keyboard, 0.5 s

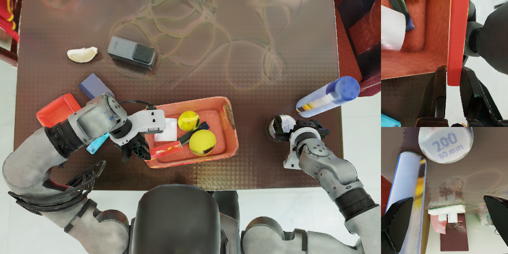R 269 733 108, 8 81 58, -99 0 13, 81. L -93 707 22, 41 78 -47, 18 -58 -80, 13. Camera 849, 1 99 12, 100 -1 0

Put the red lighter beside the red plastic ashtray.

R> a102 r16 s11 k12 q29 l5 L> a129 f11 s13 i13 q8 j5 x13
